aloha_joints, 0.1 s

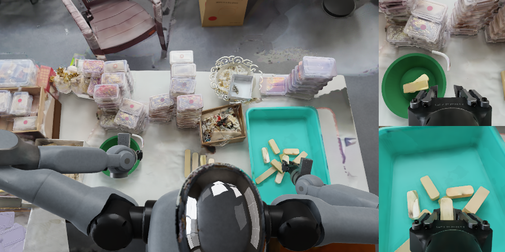R joints -113 1 11 116 90 9 30, 284 -425 64, 54 -7 -84, -14 -99 -1, 27. L joints 120 26 -35 -138 -127 -4 -45, 292 268 171, 34 0 -94, 0 -100 -1, 35. Camera -19 49 1329, 35 -1 -94, 0 -100 1
[2.099, 0.457, -0.619, -2.407, -2.221, -0.068, -0.787, 0.34, -1.965, 0.019, 0.192, 2.028, 1.567, 0.151, 0.519, 0.26]

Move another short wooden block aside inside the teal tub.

[2.099, 0.457, -0.619, -2.407, -2.221, -0.068, -0.787, 0.33, -1.977, -0.151, 0.140, 2.085, 1.677, 0.278, 0.506, 0.00]
